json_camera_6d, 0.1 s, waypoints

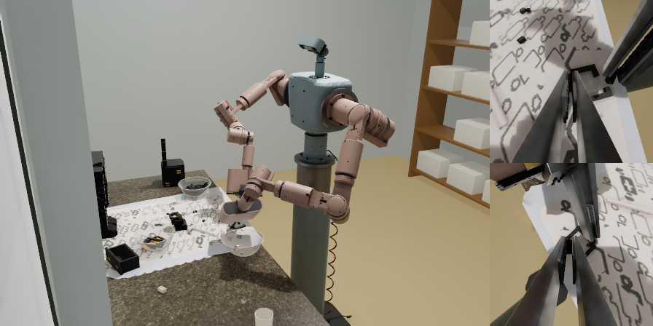R -12 208 1793, -10 96 -26, -98 -6 17, 7. L -51 239 1775, -24 44 86, 94 -11 32, 3. Camera 855, 0 -94 -34
{"right": {"position": [-0.012, 0.208, 1.793], "rotation": [-0.146, -0.271, -0.951, -0.984, -0.062, 0.169], "gripper": 0.007}, "left": {"position": [-0.051, 0.239, 1.775], "rotation": [-0.239, -0.889, 0.391, 0.941, -0.113, 0.319], "gripper": 0.003}}

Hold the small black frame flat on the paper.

{"right": {"position": [-0.012, 0.210, 1.793], "rotation": [-0.137, -0.262, -0.955, -0.985, -0.069, 0.160], "gripper": 0.000}, "left": {"position": [-0.050, 0.241, 1.775], "rotation": [-0.244, -0.885, 0.396, 0.942, -0.119, 0.314], "gripper": 0.003}}
